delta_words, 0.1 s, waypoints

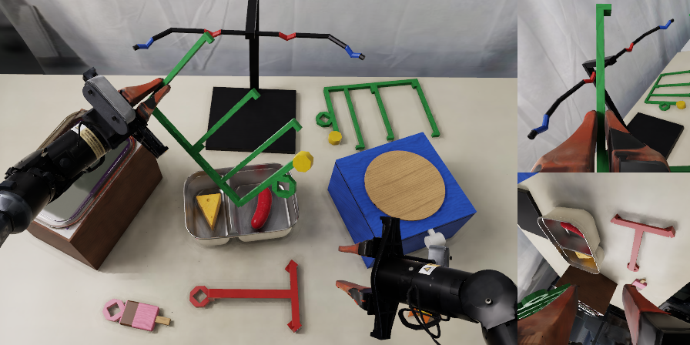R 137 656 217, -58 70 41, -10 44 -89, 45. L -154 549 473, 64 6 77, 67 46 -59, 8. Camera 849, 0 86 50, 100 0 0

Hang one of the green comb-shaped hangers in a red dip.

R left 13 down 14 near 5 tipnear 16 cw 9 tipleft 13 close 1 L right 56 down 31 near 40 tipaway 4 cw 16 tipleft 12 close 8
